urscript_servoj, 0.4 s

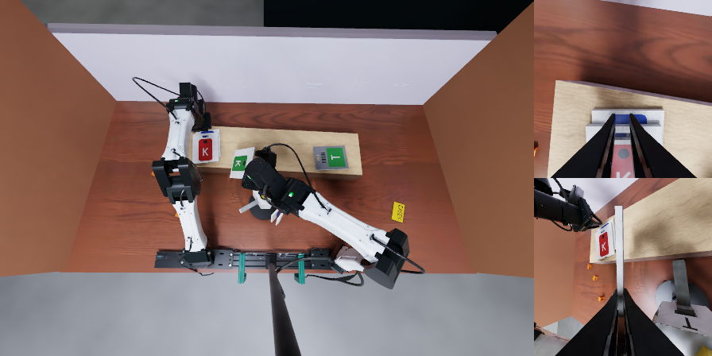R joints 55 88 76 -32 8 61, 276 90 235, 53 50 -69, 0 -81 -58, 7. L joints 8 135 127 -63 0 -1, 534 303 117, 33 3 -94, 12 -99 1, 16. Camera 23 32 896, 34 -1 -94, 1 -100 1
servoj([0.9555, 1.5404, 1.3288, -0.5553, 0.1429, 1.0661]) # right
rq_move(238) # right
servoj([0.1408, 2.3553, 2.2130, -1.1001, 0.0014, -0.0259]) # left
rq_move(212) # left

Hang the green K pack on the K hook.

servoj([1.0974, 1.6511, 1.4807, -0.6304, 0.1645, 0.9819]) # right
rq_move(255) # right
rq_move(214) # left
